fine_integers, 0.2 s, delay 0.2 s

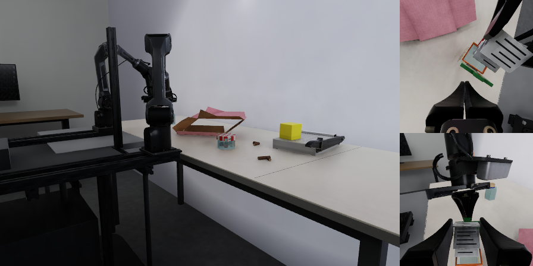R 215 121 165, 29 92 -26, 95 -30 -1, 41. L 239 188 114, -6 -40 -92, -95 -25 16, 0. Camera -471 -1174 271, 58 79 -18, 80 -60 -1
21545,12068,16508,-16546,-12053,-12525,4091,23895,18848,11400,22132,-16581,2816,0

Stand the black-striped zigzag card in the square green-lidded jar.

21793,12120,16494,-16515,-11993,-12654,3682,23803,18847,11154,22104,-16579,2764,0
